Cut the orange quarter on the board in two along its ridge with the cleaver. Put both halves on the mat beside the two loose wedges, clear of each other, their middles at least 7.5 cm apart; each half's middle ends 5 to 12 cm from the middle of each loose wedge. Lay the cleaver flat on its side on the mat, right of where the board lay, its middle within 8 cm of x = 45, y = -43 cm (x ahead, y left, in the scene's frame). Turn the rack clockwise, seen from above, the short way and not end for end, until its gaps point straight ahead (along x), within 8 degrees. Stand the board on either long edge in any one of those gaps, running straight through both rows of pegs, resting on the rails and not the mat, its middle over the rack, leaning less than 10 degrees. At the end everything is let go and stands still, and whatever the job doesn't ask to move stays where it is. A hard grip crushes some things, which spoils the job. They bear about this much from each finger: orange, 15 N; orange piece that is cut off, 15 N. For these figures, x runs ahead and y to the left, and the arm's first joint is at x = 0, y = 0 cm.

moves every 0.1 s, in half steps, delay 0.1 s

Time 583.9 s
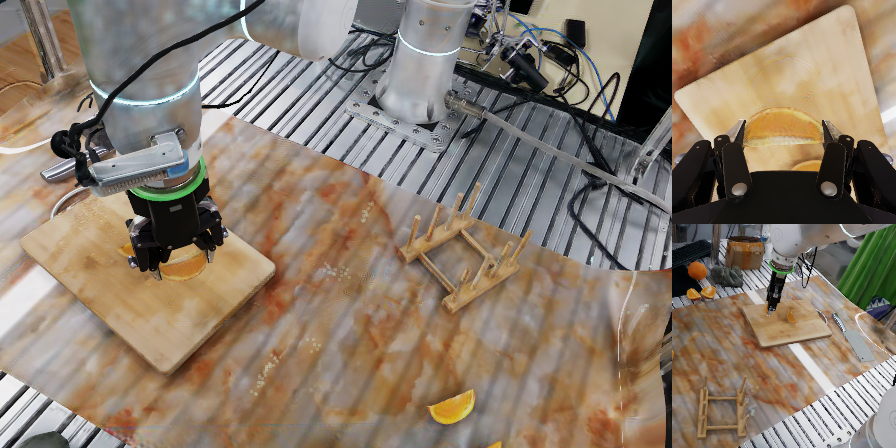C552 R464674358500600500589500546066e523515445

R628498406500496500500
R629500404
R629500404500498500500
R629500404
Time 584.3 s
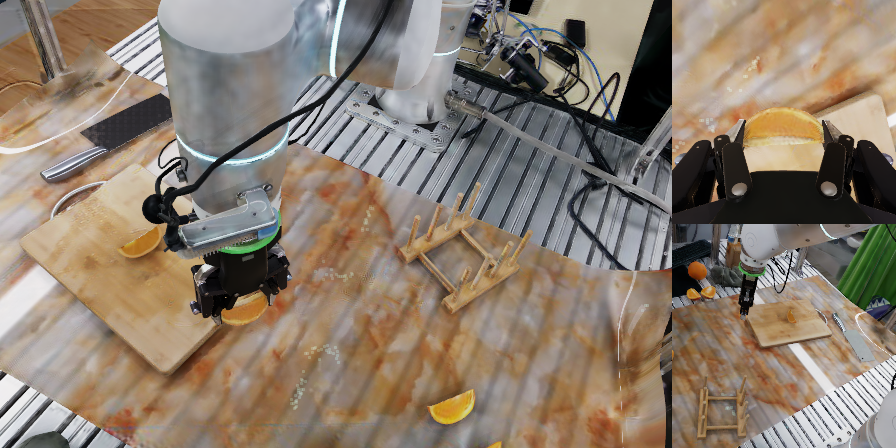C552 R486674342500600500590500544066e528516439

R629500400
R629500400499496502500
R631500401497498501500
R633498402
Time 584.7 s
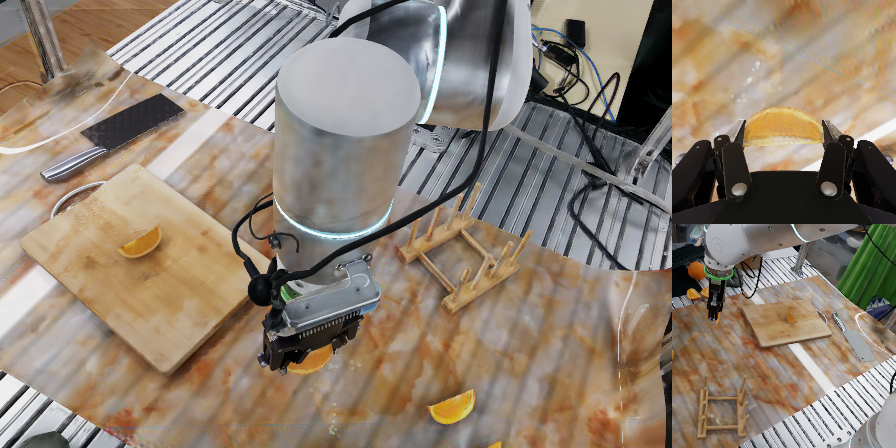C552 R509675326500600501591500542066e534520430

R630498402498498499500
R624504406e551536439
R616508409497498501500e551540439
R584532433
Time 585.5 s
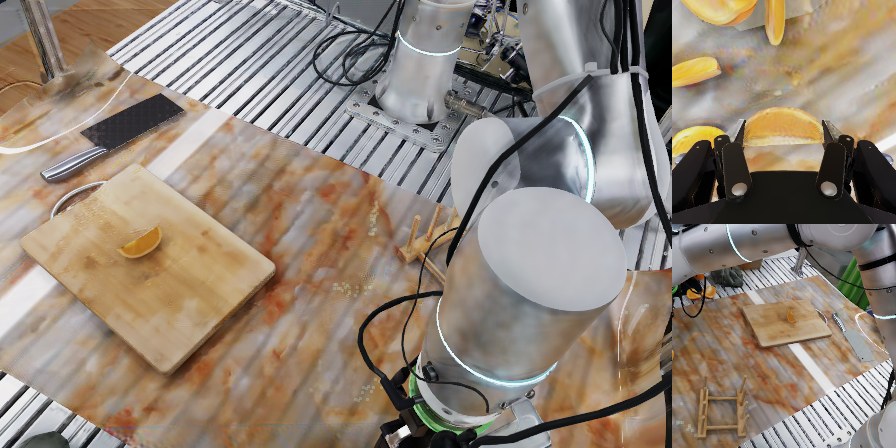C552 R540686302500600499591500542066e545533412

R509540500
R510520498502498501514
R510506498500498500514
R512498495500498500513
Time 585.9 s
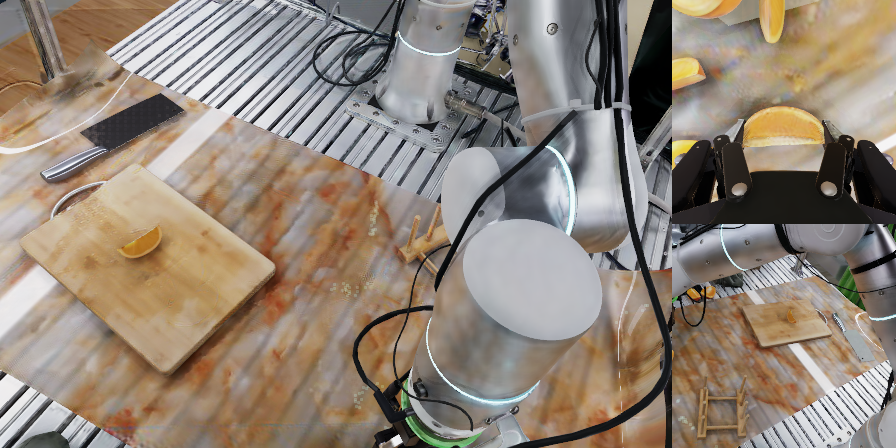C552 R540693302500600500591500541073e545536409

R512496495
R511498496
R509498496
R511500496
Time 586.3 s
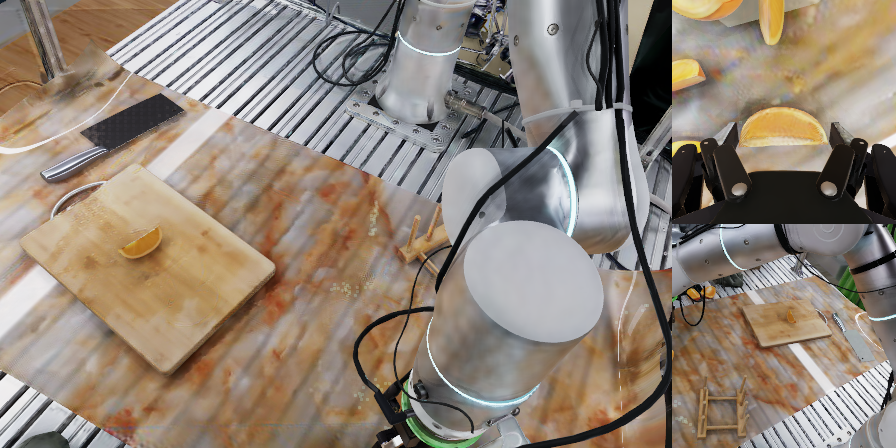C552 R540692302500600501591500541080e545537409

R507500499
hold
hold
hold
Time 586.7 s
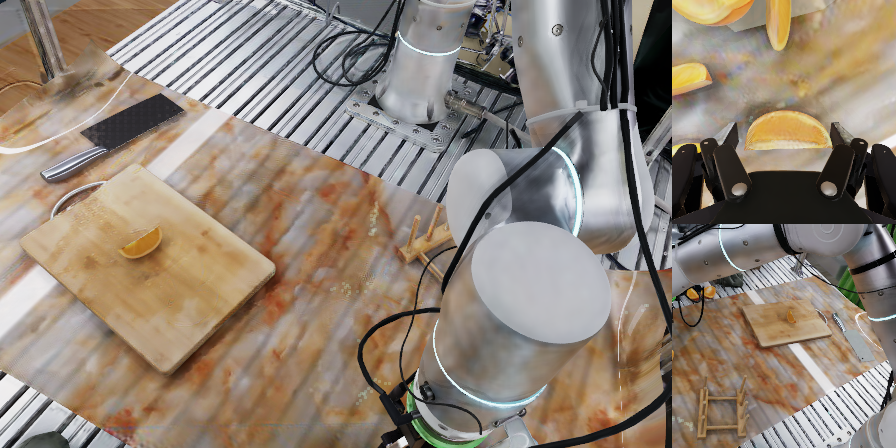C552 R541692302500600500591500542080e545536409

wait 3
R500476500
R500454500
R494422499
R488402501
R454420524496498500515
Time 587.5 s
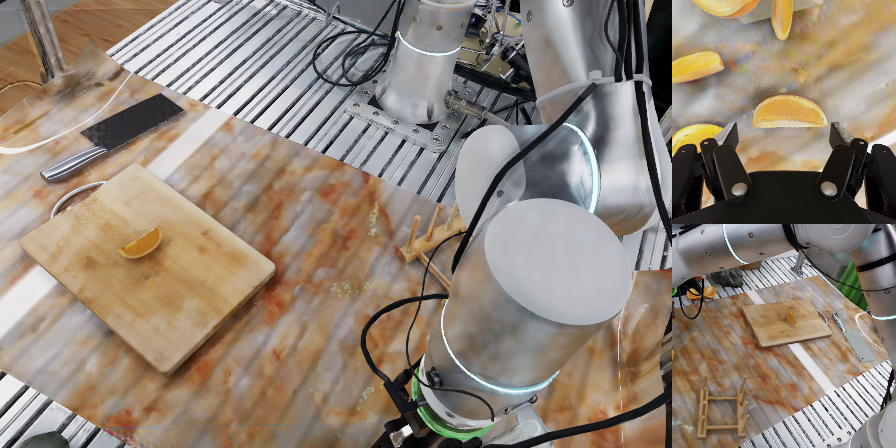C552 R541684304500600502590500543080e545532413

R417446545496496500515
R382482582502496501514
R374500598504496500500
R378502599503496499500
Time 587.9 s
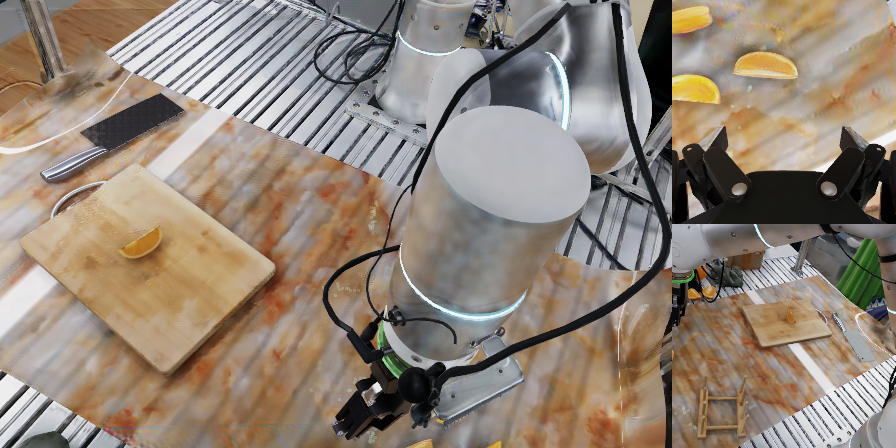C552 R528674311500600499587501549094e540524423

R379500598501496498500
R380498599502496501500
R381498597502496501500
R382498595502496501500
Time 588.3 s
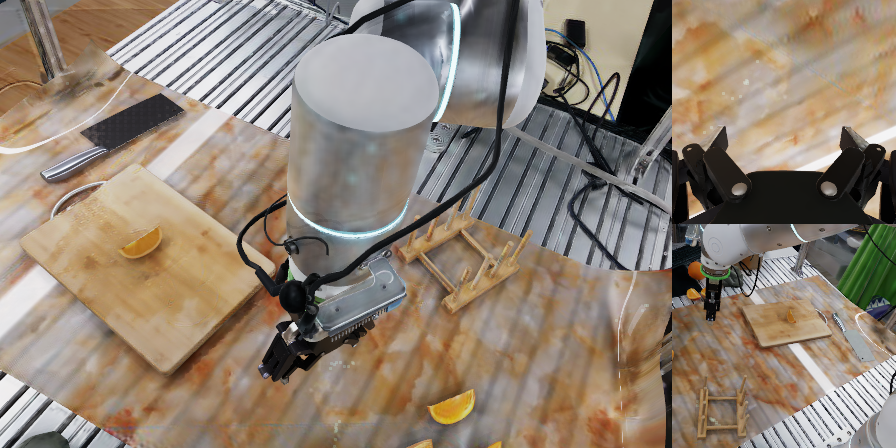C552 R506673328500600500584501554094e533518433

R380498596501498498500
R377498597501496498500
R375498596500498500500
R379496593500498500500
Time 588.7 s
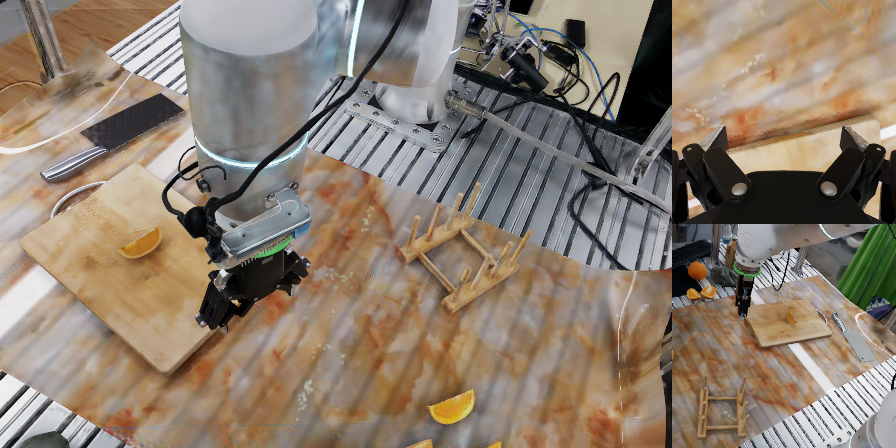C552 R485672344500600500580500560094e528515442

R382496595502498501500
R380496594502498501500
R379496593500496500500
R379496593500498500500
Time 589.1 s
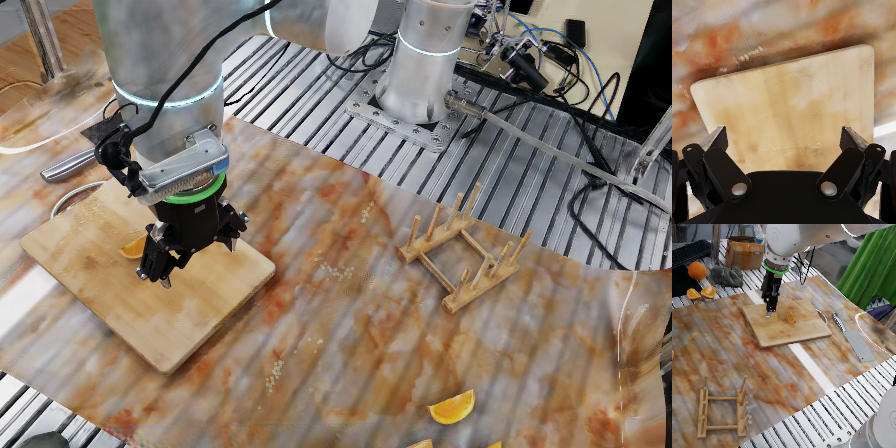C552 R464672360500600500576500565094e523514448

R380496594500498500500
R401504575
R421514559500500500500
R451528538
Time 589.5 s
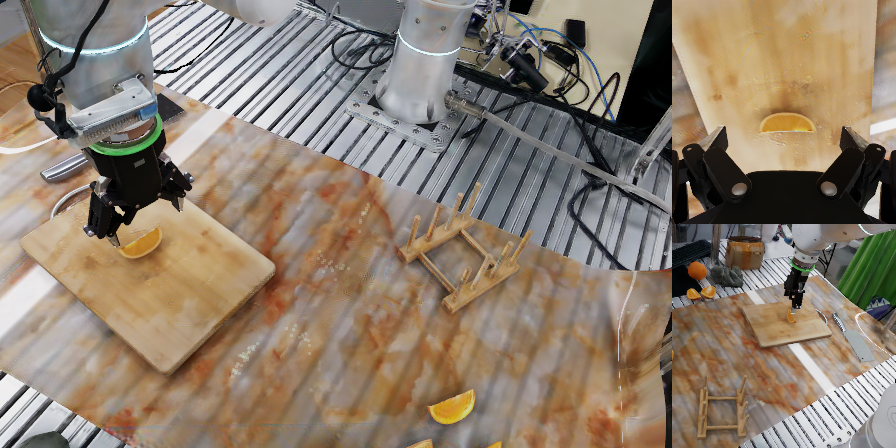C552 R445672375500600500573500569094e518515453

R469536527
R482526518
R490514515
R492502512
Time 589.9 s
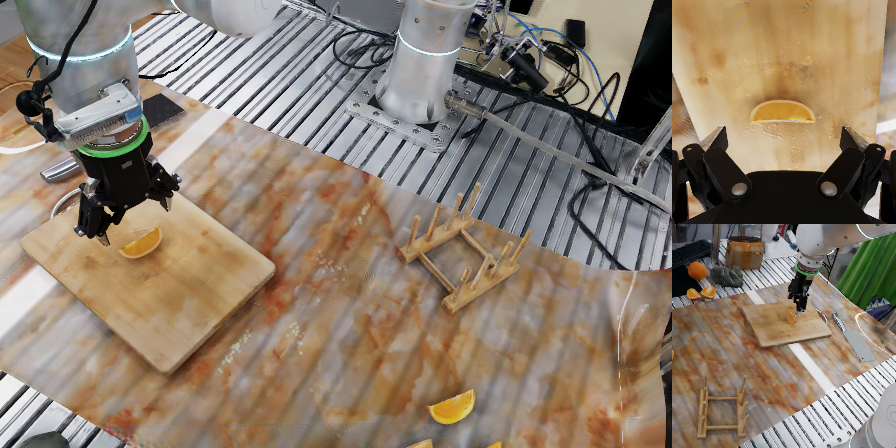C552 R441677378500600500572500569094e514517452

R490500511
R490500511
R494500508
R496500503
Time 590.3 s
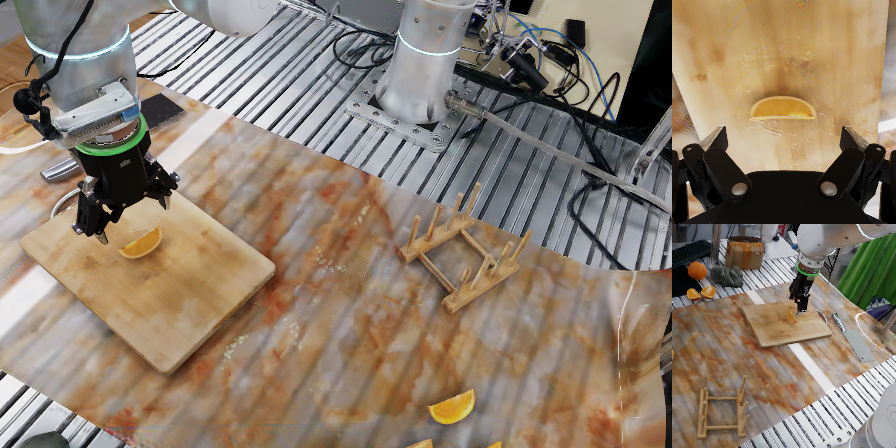C552 R440677379500600500573500569094e514517452

hold
hold
R499514502
R500526500
R503544504
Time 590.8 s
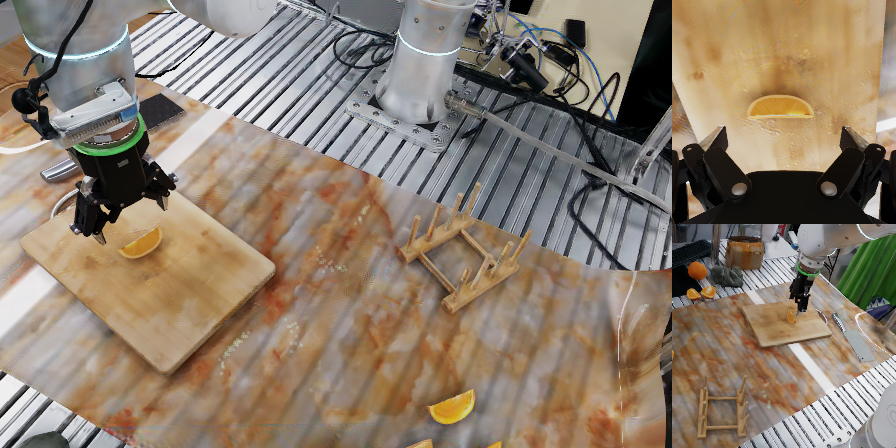C552 R439678378500600500573501569094e513517451

R504554506
R506550505
R507540504
R504522500500500500472
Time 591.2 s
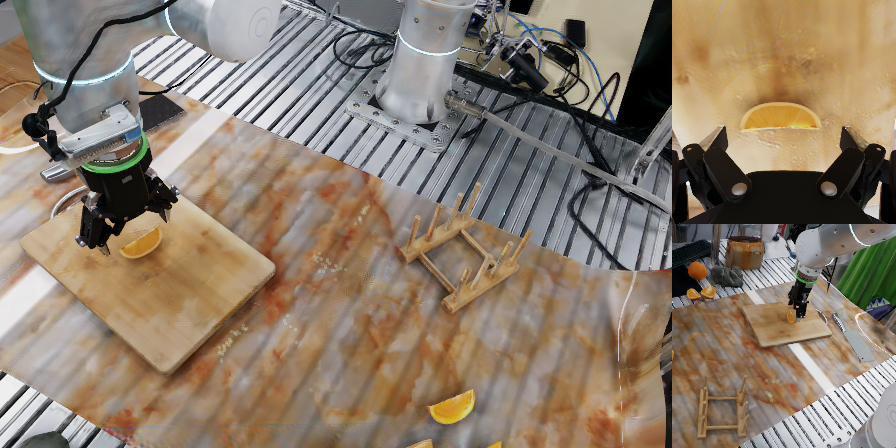C552 R439686379500600500573500568094e510520449

R505510498500500500472
R506502496500500500472
R504500496500500500490
R504502496
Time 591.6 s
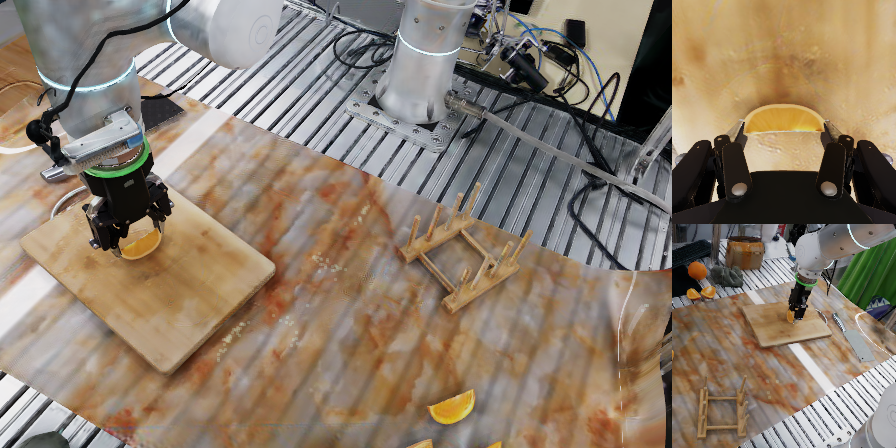C552 R439688380500600500573500568066e510521448

R504500496
R504500496
R504500496
R504500496
R504500497
hold
R503474499
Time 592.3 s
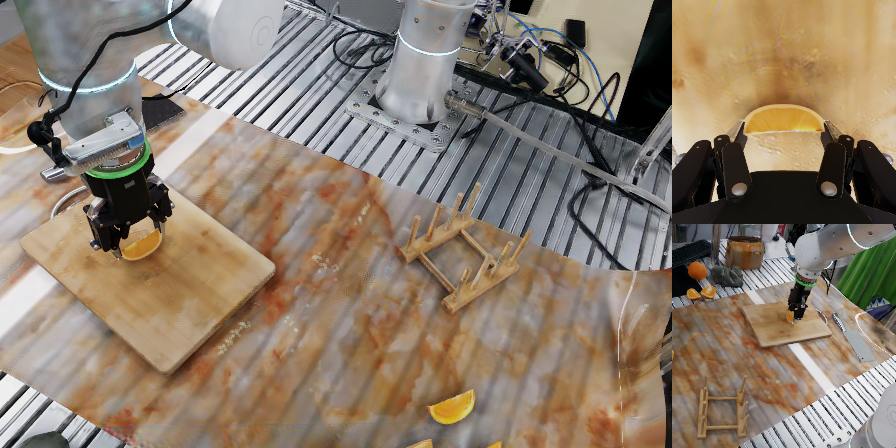C552 R439688379500600500573500568066e510521448

R501448498
R496430494
R492428489
R492454494
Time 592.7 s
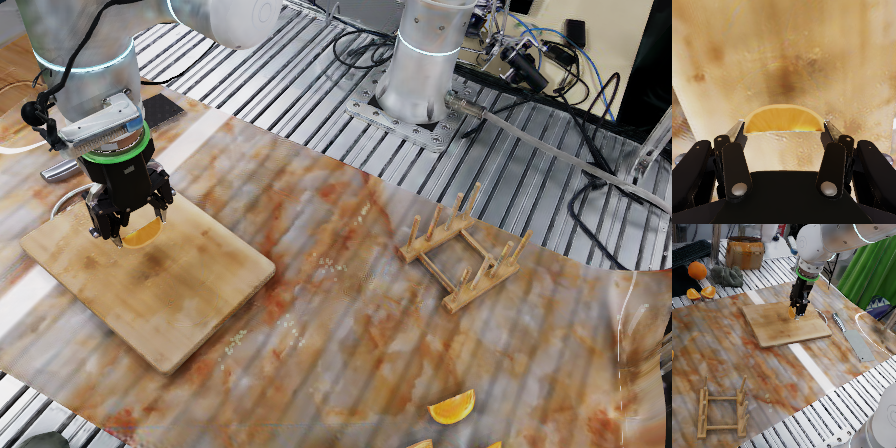C552 R441680380500600501573499568066e513518451

R490480497
R494498504
R495500506
R495500506
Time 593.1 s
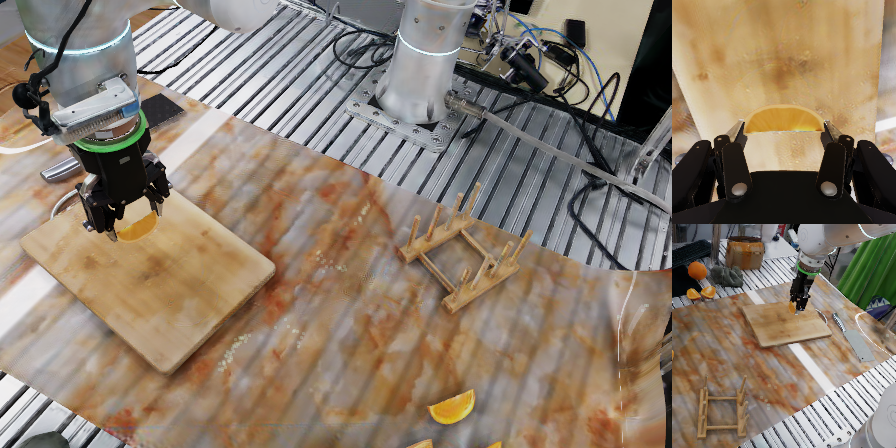C552 R440676379500600500573500568066e515516452

R496500504
R496500504
hold
hold
hold
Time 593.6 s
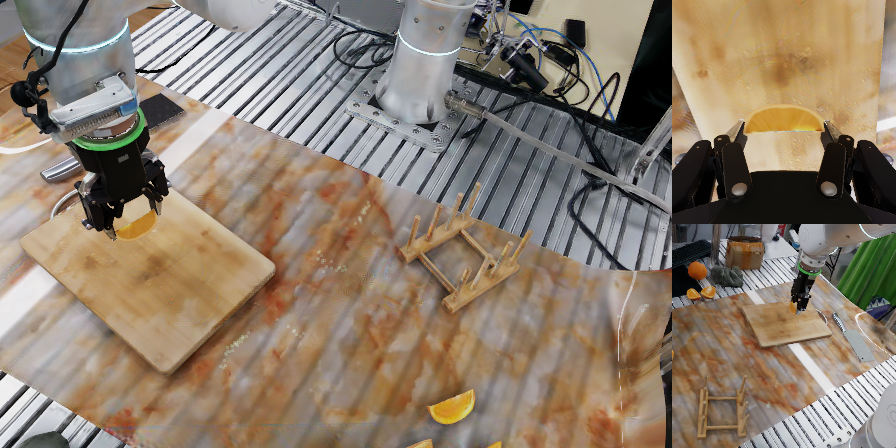C552 R440676379500600500573500568066e515516453

hold
R521498490
R543496481
R586492463
R622488445
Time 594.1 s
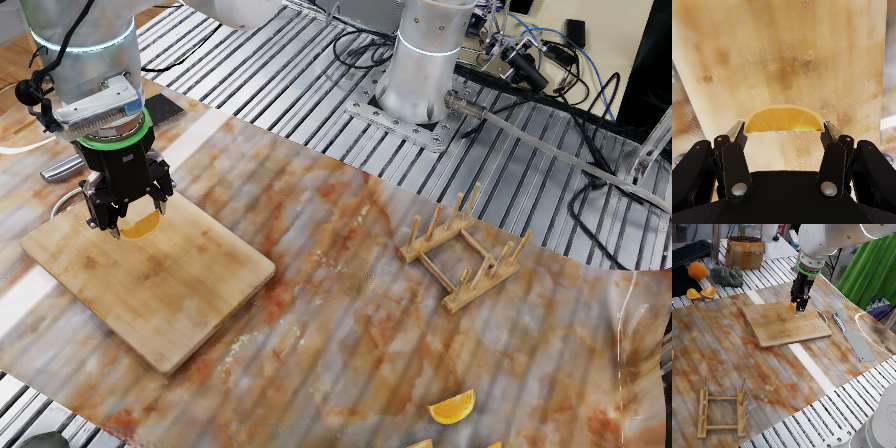C552 R443675379500600500575500566066e516515453

R644490436501492498500
R645492439501490498500
R643496443502480501500
R643498443502472501500
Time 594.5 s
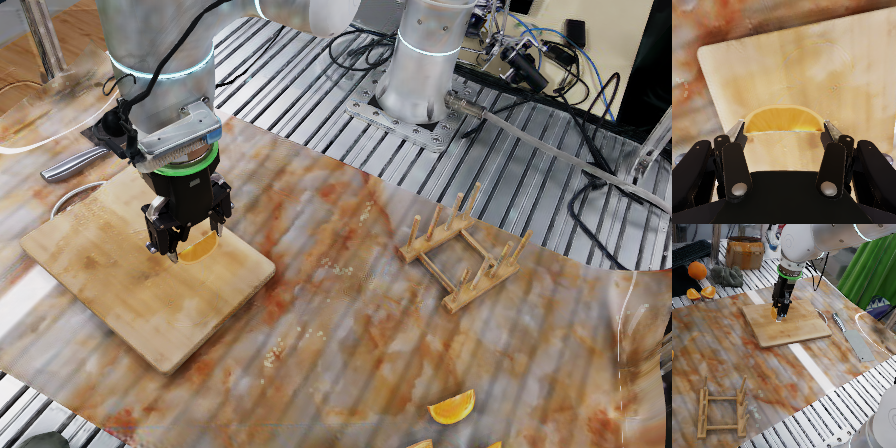C552 R467673368500600500573500568066e524512453

R648500443500468500500
R645502444500468500500
R644502445500468500500
R646504442500466500500
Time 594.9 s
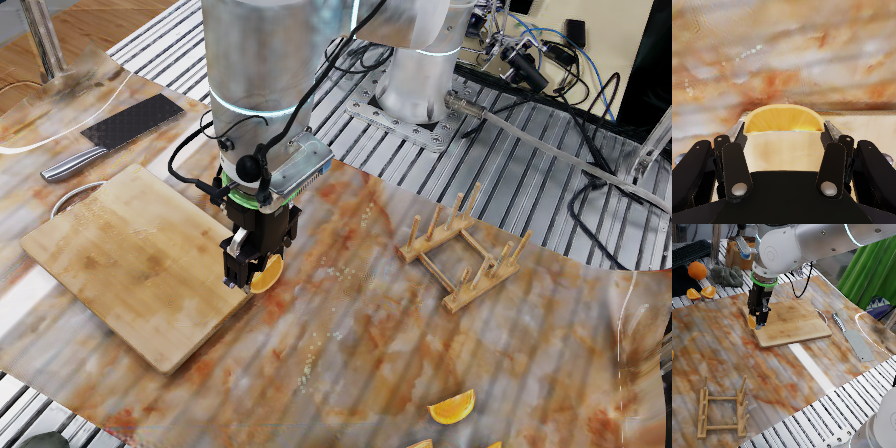C552 R492673358500600500559500581066e530510452

R646502442500468500500
R646504442501468498500
R645504444501468498500
R643502440500468500500
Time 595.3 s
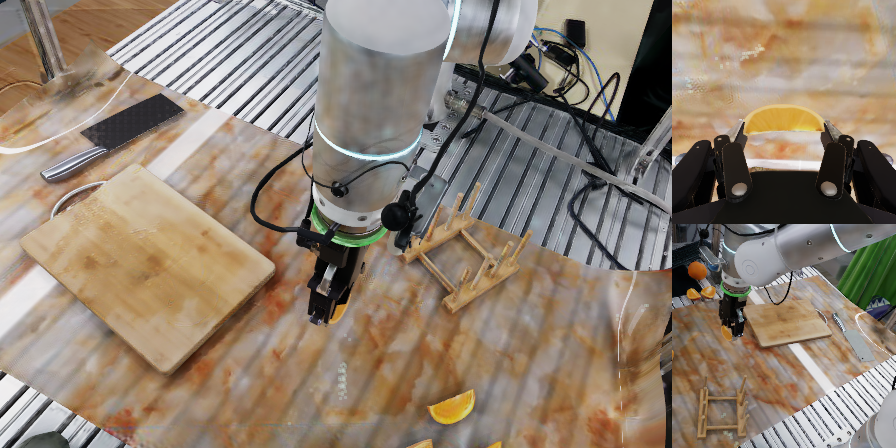C552 R517674348500600501542499591066e534511447

R645500439498468499500
R647500440498468499500
R644500441500468500500
R647500440500468500500
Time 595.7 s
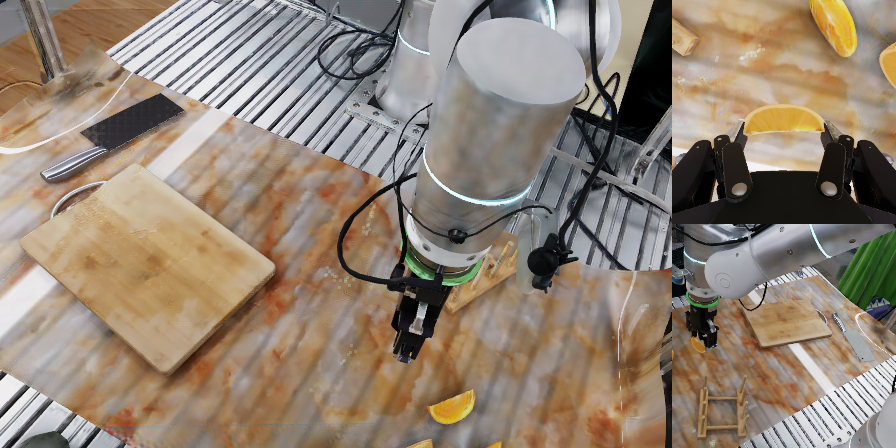C552 R542674337500600501523499597066e538513440

R649500436498468499500
R648500438498468499500
R633508446498470499500
R621516452498472499500
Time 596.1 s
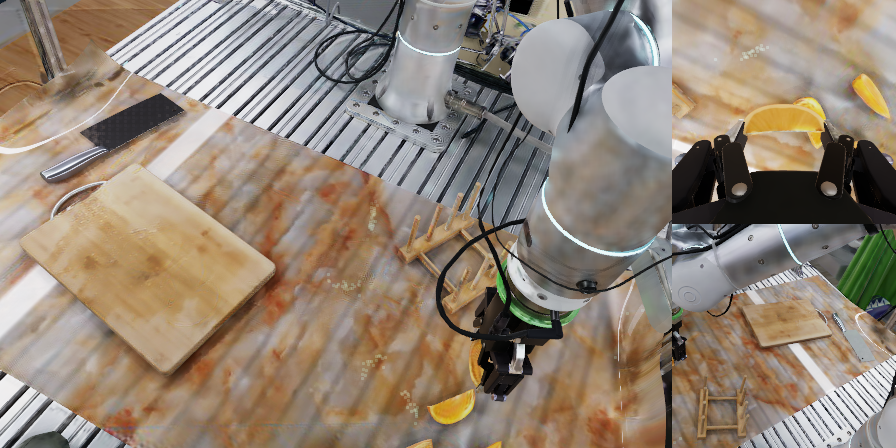C552 R567675327499600501502499600066e543518430

R586540467498482499500
R560558479500492500500
R530570495
R513570500
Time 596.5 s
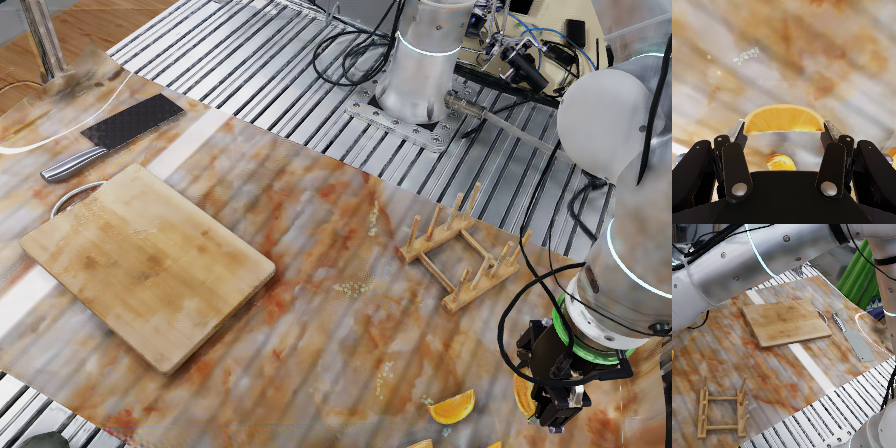C552 R581683321500600500492500600066e547524421

R506554501
R506540505
R509520505500498500514
R512508504500498500514
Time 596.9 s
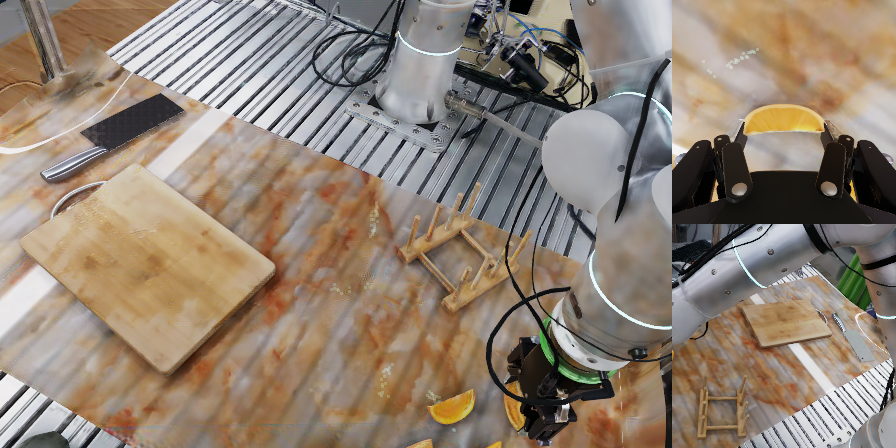C552 R581692320500600500493500600066e548528416

R510502503500498500513
R510502503
R510502503
R510502503
R508500502
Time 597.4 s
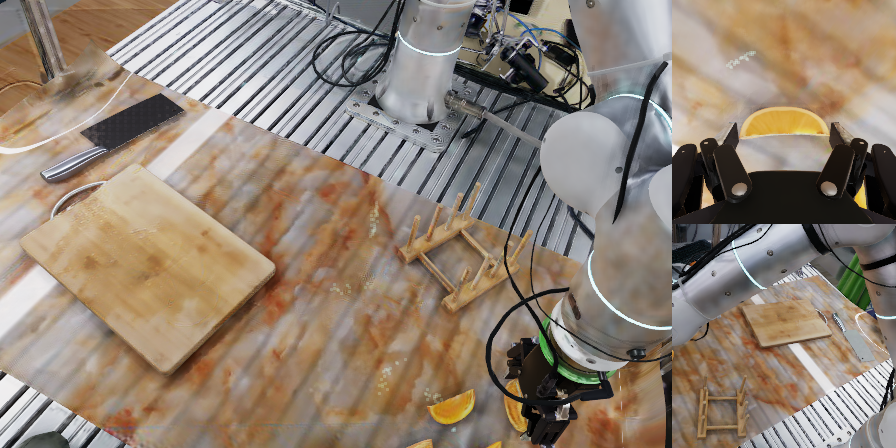C552 R582692320500600500493500600080e548529416

R506500501
hold
hold
hold
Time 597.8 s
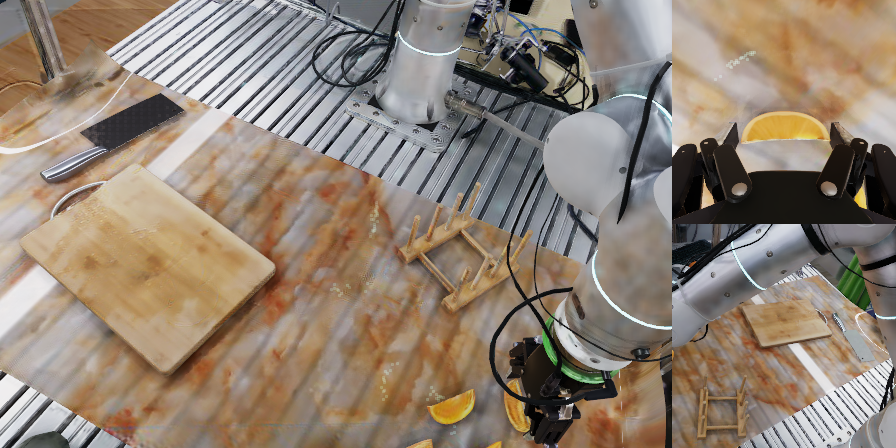C552 R582692321500600500492500600080e548528416

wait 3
R500478500
R500456500
R501420498
R503396495
R495392511496512498492
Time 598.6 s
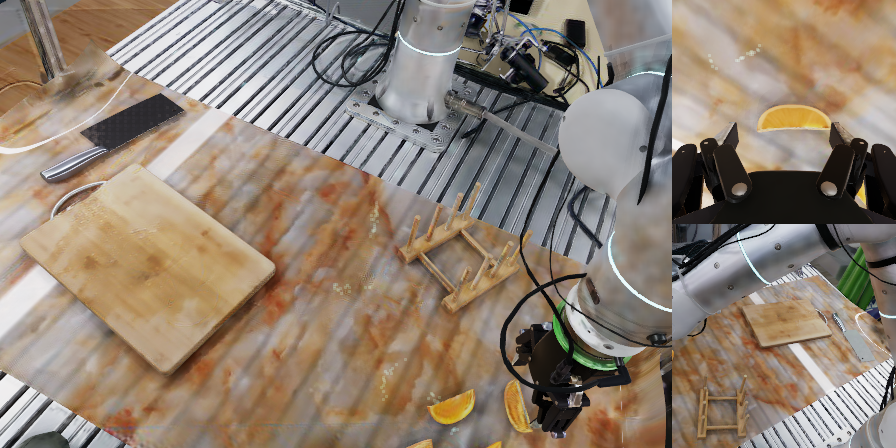C552 R583684323499600502491498600080e548524421

R488402532496526498492
R481432573498546499492
R477458603500562500500
R472478625504564502500
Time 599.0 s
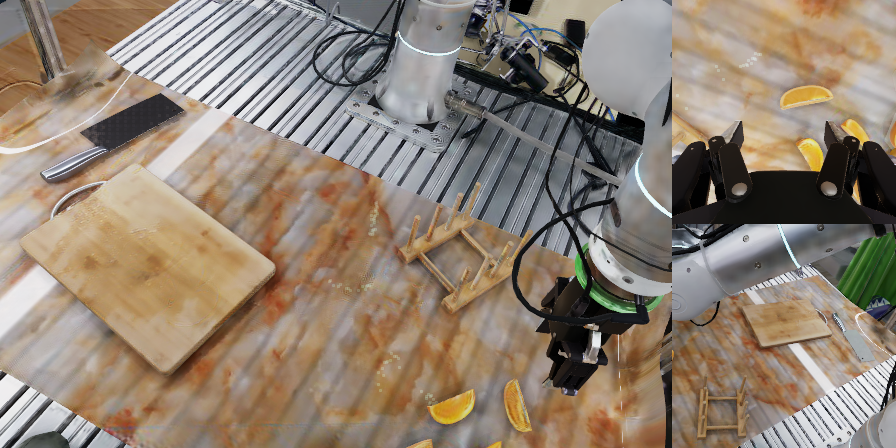C552 R584667331501600499517501599072e548514435

R469484632503564504500
R471484633501564503500
R478484637501564503500
R482492619502556501500
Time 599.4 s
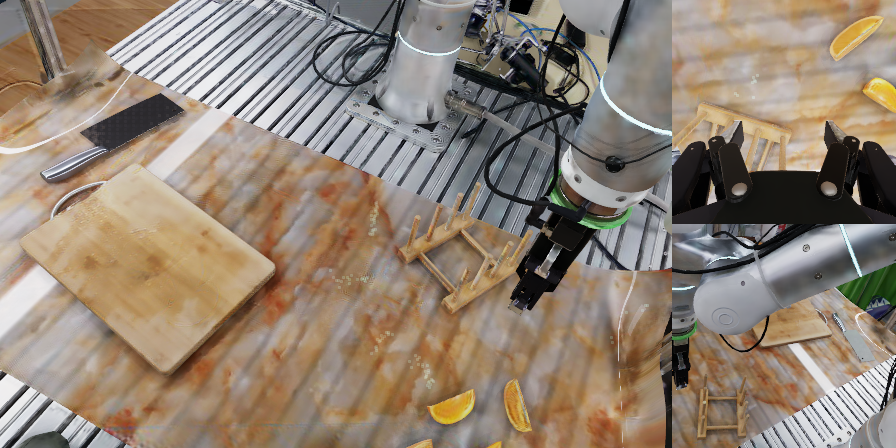C552 R579662354501600499563500578072e549505455

R485496600502548501500
R489510566502528501500
R495520540501508503500
R498518521
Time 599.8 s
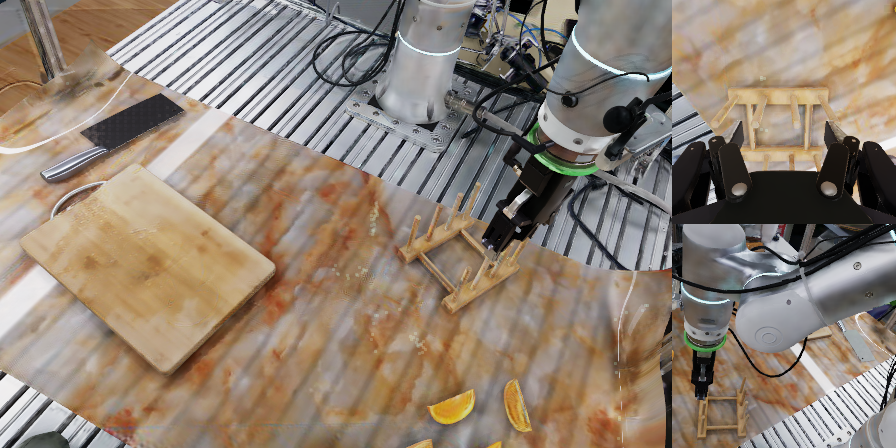C552 R577663370500600500583500556072e550501469

R501508512
hold
hold
hold
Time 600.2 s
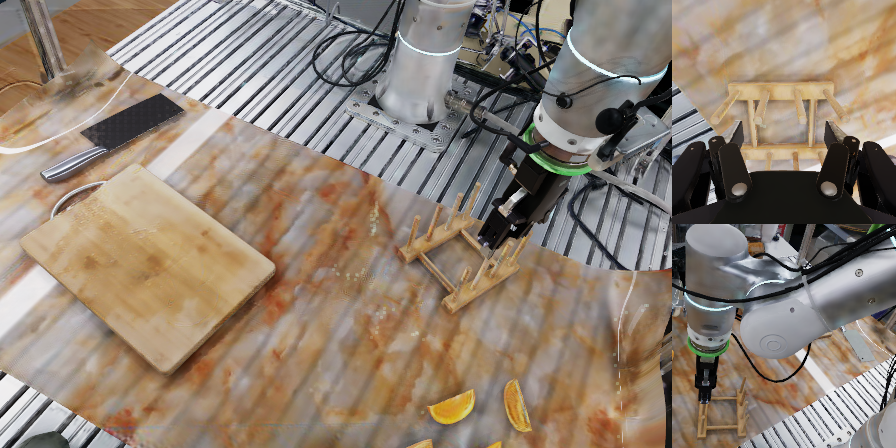C552 R577664371499600500582500557072e551501469

R502518501
R500536500
R498550508
R494554512
R495534511503500499460
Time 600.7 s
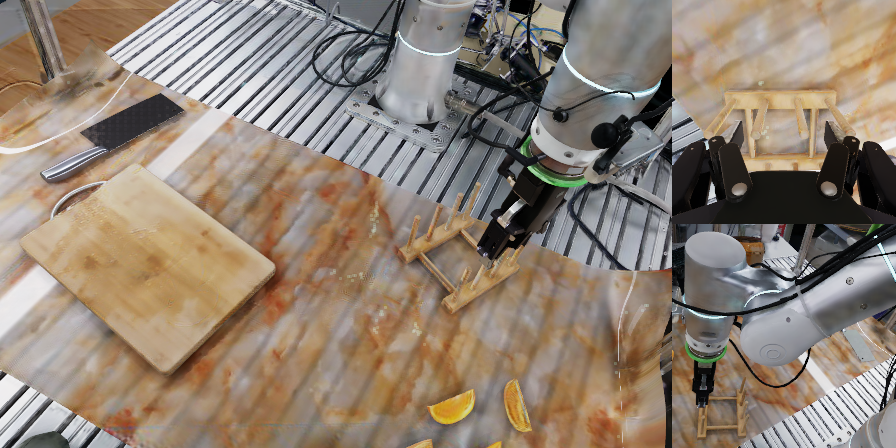C552 R577670370500600499582501557072e550502465

R495516509503500499460
R496504503500502500460
R498502499500502500460
R497502501500500500460
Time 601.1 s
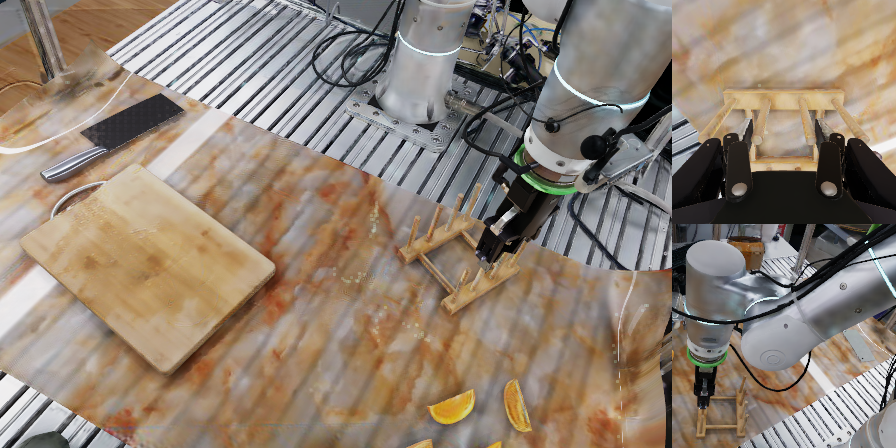C552 R577673371500600500582500557055e550503462

R497502501500500500460
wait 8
R494496499500510500490
R488490496500522500490
R482490491500538500490
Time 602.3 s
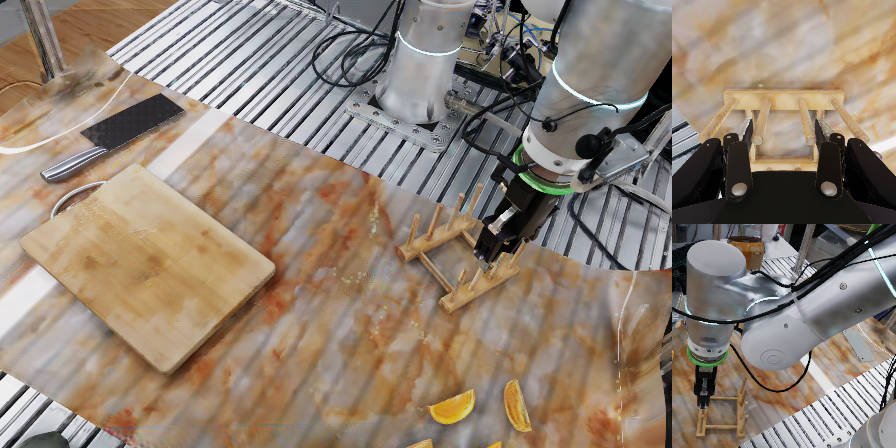C552 R576673371500600500585500552055e550503462

R479492485500548500490
R475494483500550500490
R474494485498550499490
R474496489498550499490
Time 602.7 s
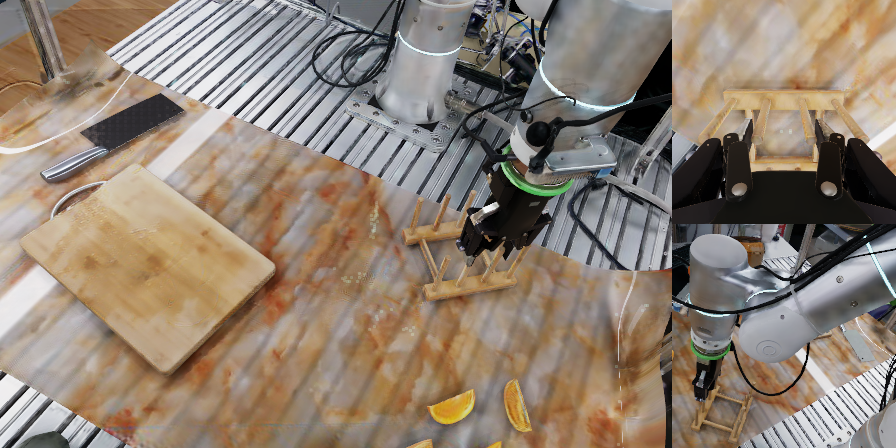C552 R572672370500600501598500520055e551503462

R474496494499550502490
R474496498499550502490
R475496501500550500490
R475498505498550499490
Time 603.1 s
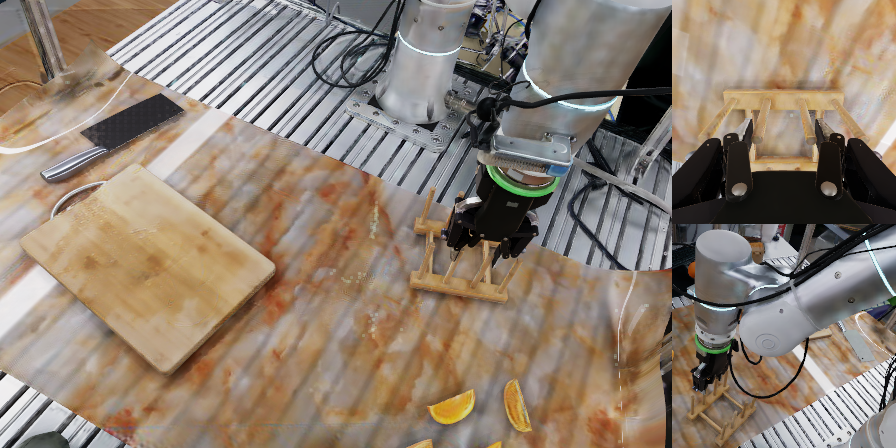C552 R567672369500600500598500482055e551503463

R475500505500546500490
R483504507500532500490
R489506504500520500490
R497504501500510500516
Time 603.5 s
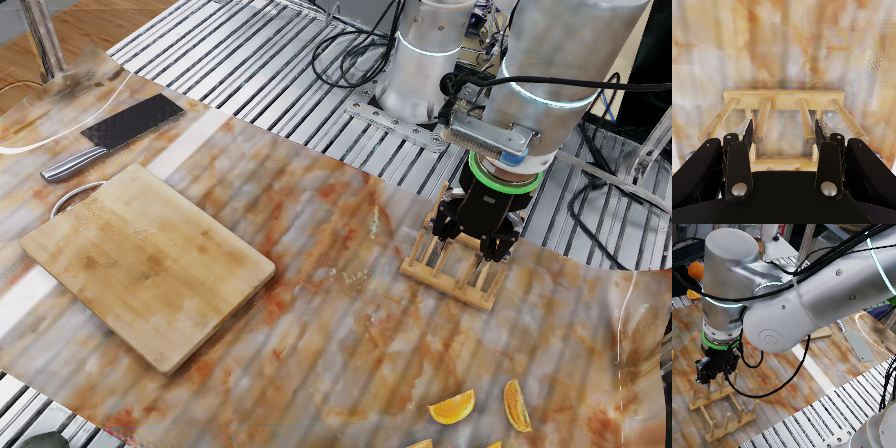C552 R562672371500600500589500455055e551502464

R500500500500502500516
R504498497498500499516
R504498497498500499512
hold
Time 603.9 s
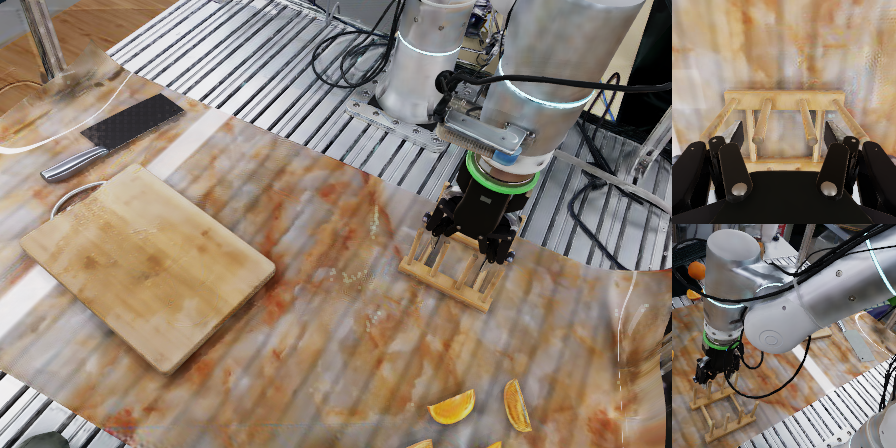C552 R562673371500600500588500452071e551502464

hold
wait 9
R500476500
R500452500
R485432495
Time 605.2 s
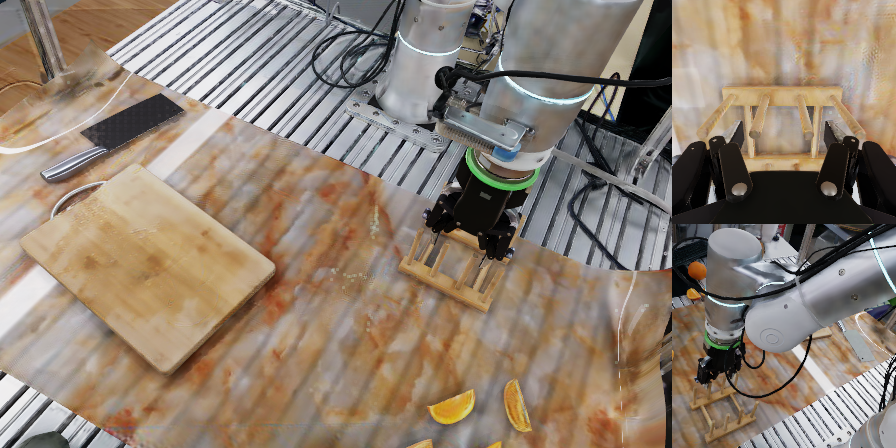C552 R562671372500600501588500452071e551502466

R470426494
R421452505
R381478514
R350500531502508501500
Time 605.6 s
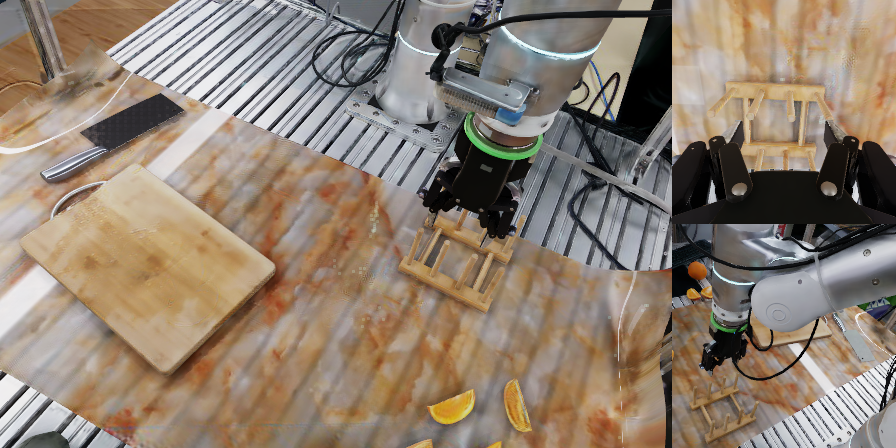C552 R555660372501600499590499456071e551500476

R342506541502508501500
R345508540502508501460
R345510540500510500460
R346514538500512500460
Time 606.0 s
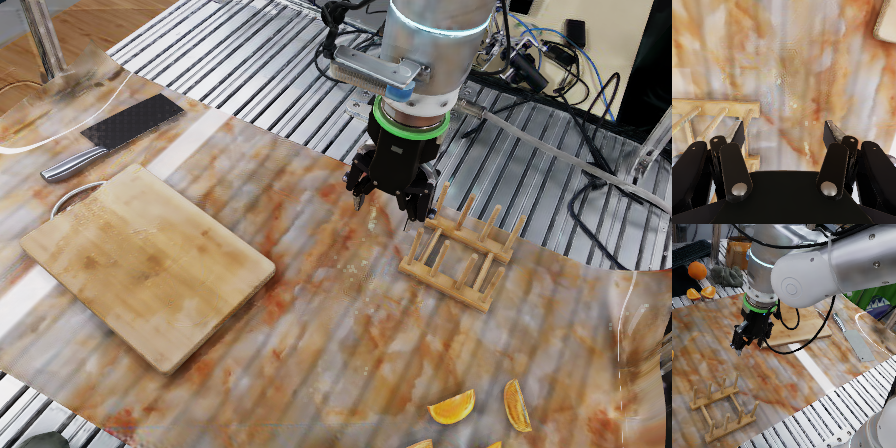C552 R528660378500600500590500456061e549500479

R346518543502514501470
R346522543502514501488
R346522538500512500491
R346522538500512500500
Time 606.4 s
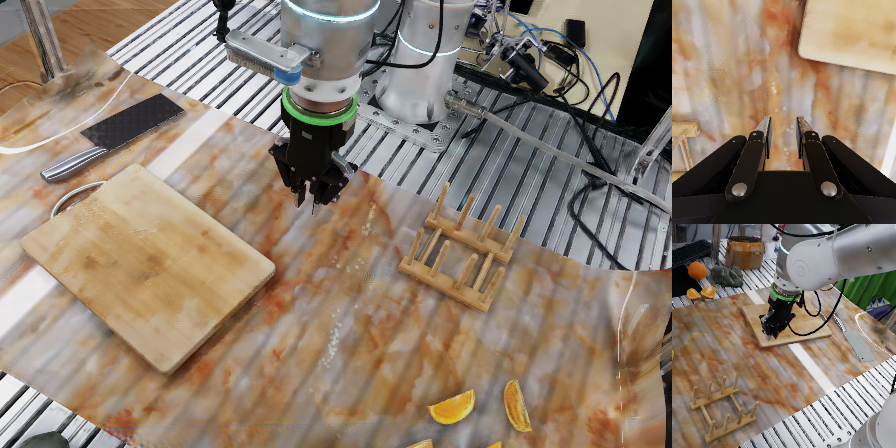C552 R501664384500600500588500452022e546501475

R345522540500514500500
R346522538500514500500
R345522540502514501500
R344520538502512501500
